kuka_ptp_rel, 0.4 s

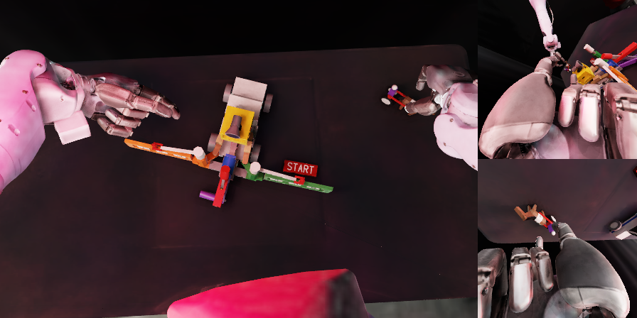R joints 118 -56 -57 87 -59 -8 -30, 507 -392 99, 5 1 -100, -78 62 -3, 37, tips -54 -65 200, -50 -111 201, -28 -75 101, -8 -76 93, 11 -84 84. L joints 111 -32 -51 59 29 54 -23, 474 120 251, -55 -84 -3, 23 -11 -97, 47, tips -52 67 197, -51 125 197, -28 79 97, -7 80 91, 12 87 82. Camera 240 24 946, 20 -2 -98, -11 -99 0

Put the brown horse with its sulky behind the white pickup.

R: PTP_REL {A1 1.01, A2 2.88, A3 -3.86, A4 -1.35, A5 4.17, A6 -1.78, A7 0.49}
R: GRIP(39.0)
L: GRIP(49.3)
